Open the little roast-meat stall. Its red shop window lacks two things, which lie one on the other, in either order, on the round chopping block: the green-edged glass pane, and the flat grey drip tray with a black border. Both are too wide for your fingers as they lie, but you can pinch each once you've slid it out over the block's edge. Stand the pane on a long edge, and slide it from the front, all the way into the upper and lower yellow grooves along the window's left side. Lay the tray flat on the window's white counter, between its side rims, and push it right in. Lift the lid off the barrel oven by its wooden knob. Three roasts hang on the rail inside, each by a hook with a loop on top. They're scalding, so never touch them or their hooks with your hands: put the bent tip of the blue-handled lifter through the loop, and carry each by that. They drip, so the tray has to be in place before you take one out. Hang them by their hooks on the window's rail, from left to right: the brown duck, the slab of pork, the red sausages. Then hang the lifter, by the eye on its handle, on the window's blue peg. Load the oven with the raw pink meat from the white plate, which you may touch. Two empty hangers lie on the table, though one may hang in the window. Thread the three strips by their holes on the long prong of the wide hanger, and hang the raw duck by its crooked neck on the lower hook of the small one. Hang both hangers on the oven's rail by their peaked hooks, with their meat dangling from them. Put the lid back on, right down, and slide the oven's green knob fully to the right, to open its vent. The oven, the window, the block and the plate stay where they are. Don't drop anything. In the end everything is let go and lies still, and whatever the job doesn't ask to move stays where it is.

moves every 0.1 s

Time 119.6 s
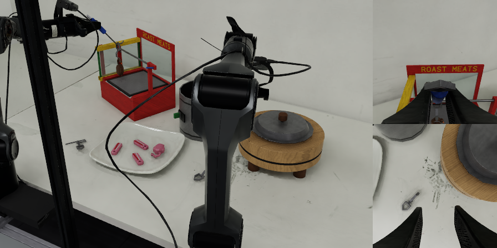C530 R532629487505591542599500487033 L432605593581509558558500419015

L498496505
L499497503
L500498502
hold
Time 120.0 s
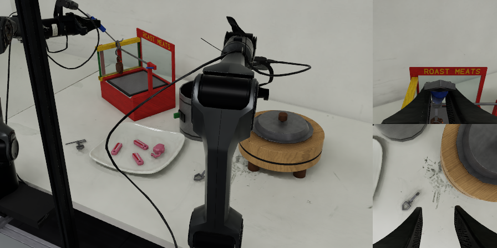C530 R532629487505591542599500487033 L431604594580508559560499420015

hold
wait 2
L506501505
L512501511
L516501515
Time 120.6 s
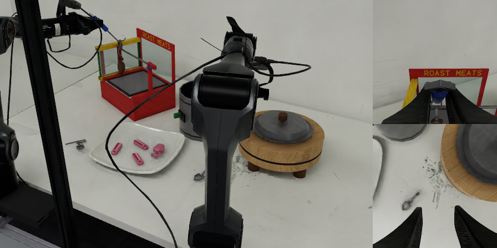C530 R532629487505591542599500487033 L434604597580508559559500420015

L517501516
L511506510
L506511504
L499514500
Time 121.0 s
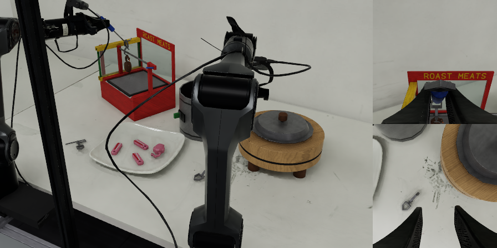C530 R532629487505591542599500487033 L437605600580508559559499420015

L496516499
L492514495
L490511491
L487508488
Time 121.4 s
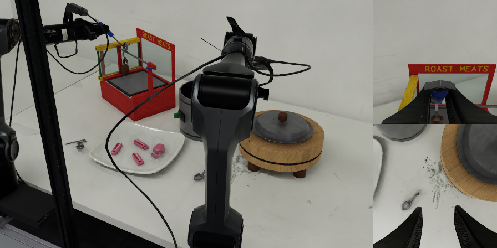C530 R532629487505591542599500487033 L436610599580509560560499420015

L486506486
L484501480
L482501476
L498498471501502500490
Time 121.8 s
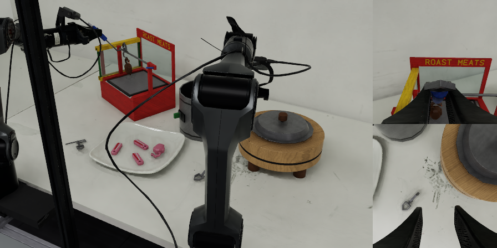C530 R532629487505591542599500487033 L431612595580508560560498420015

L516494468502503500490
L526491469502504499490
L532490469502504499490
L532491470501503499490
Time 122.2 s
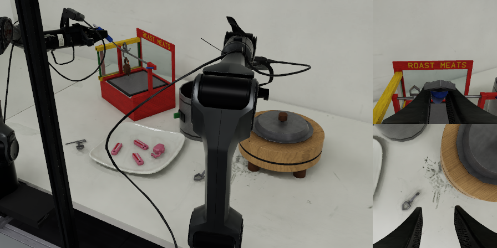C530 R532629487505591542599500487033 L437610586582507557558499418015

L532492470501503499490
L533493470
L533494470501502499490
L533496469501502499490
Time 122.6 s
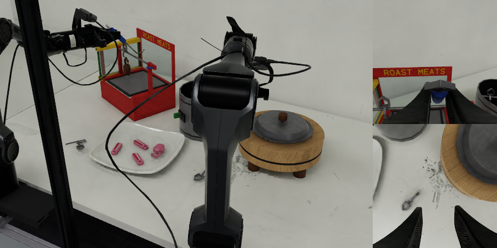C530 R532629487505591542599500487033 L451607576584505554555499416015

L533497469501503499490
L533497469501503499490
L532498469
L531498468501502499490
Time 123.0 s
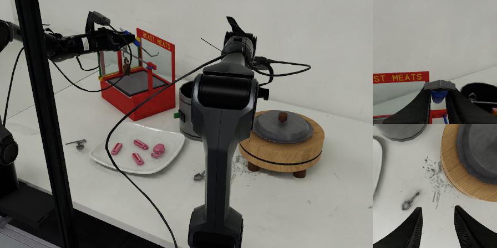C530 R532629487505591542599500487033 L461607568585504552552499414015

L531499468501503499490
L530499468501503499490
L530501468501503499490
L530501467
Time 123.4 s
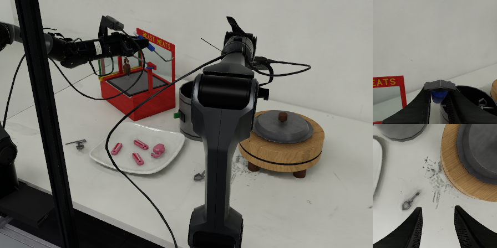C530 R532629487505591542599500487033 L474607556587503548548499413015

L529502467501502499490
L529503468501502499490
L528504468501503498490
L527505471
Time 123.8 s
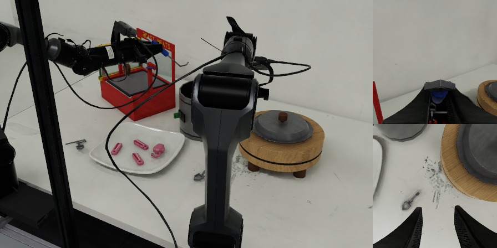C530 R532629487505591542599500487033 L484607546589500546546499411015

L519507479
L516508483501501500490
L514507485
L514507485501502500490
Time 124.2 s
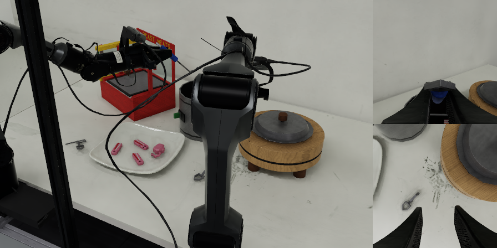C530 R532629487505591542599500487033 L490609540589500545545499411015

L512505487
L509503490
L508500491
L507498492
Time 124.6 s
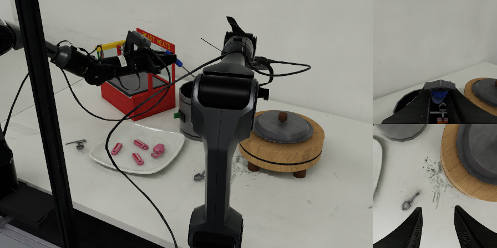C530 R532629487505591542599500487033 L494611537590501544544499410015

L507497492502501498490
L507497493502502498490
L507497493502502498490
L505496495502501498490
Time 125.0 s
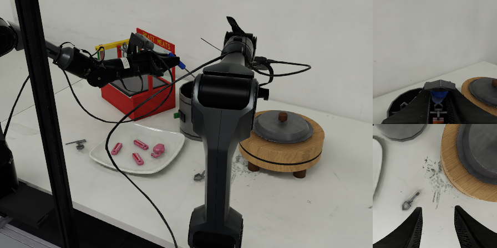C530 R532629487505591542599500487033 L495612535590502543543499410015

L502494497502501497490
L501494498503501497490
L501494499502501498490
L500495499502501498490
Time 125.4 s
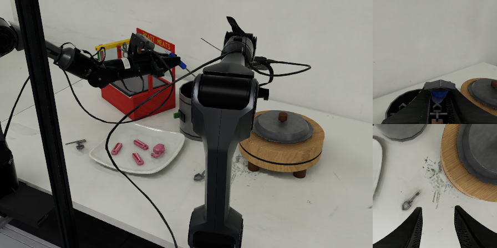C530 R532629487505591542599500487033 L496611534590501543543499410015

L500495499
L500496499
L500498499
hold
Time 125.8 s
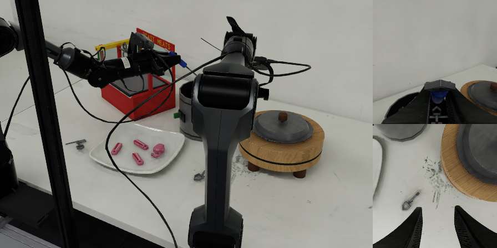C530 R532629487505591542599500487033 L496610534590499543543500410015

hold
hold
hold
hold
L500516500
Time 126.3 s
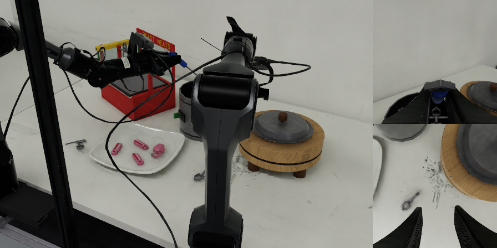C530 R532629487505591542599500487033 L496610534591498542542500409015

L500531500
L500530500
L499534500
L499536501
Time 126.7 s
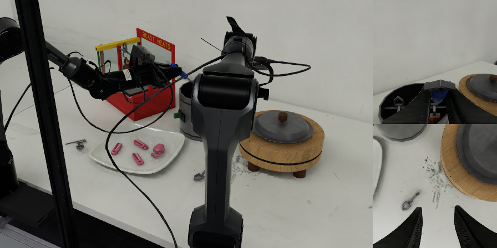C530 R532629487505591542599500487033 L497620533591498541541499409015

L500534502
L501530503
L504517505
L507509507
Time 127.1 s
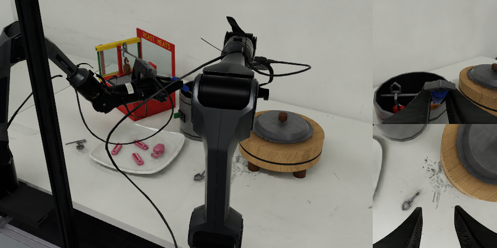C530 R532629487505591542599500487033 L498629534591499541541500409015

L510502509
L512496510
L512495509
L512496509
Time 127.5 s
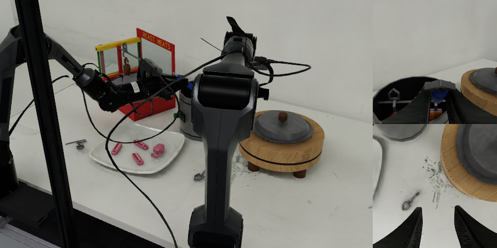C530 R532629487505591542599500487033 L502628536591497541541500409015

L513498509498498502490
L514498509
L509494505
L505489502499499502490
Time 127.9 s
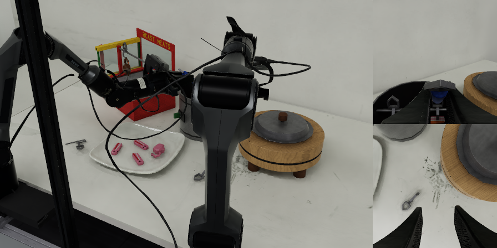C530 R532629487505591542599500487033 L506627538591498542542500409015

L501487500
L498482499
L490484496
L483488494
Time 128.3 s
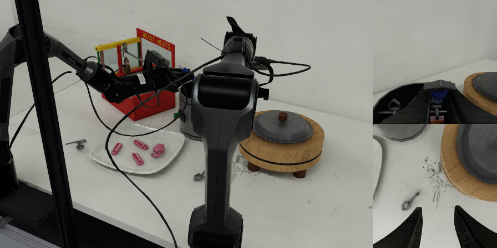C530 R532629487505591542599500487033 L505624538591500542542500409015

L482486493
L483482493499501501490
L489466495500502500490
L493455498500503499490
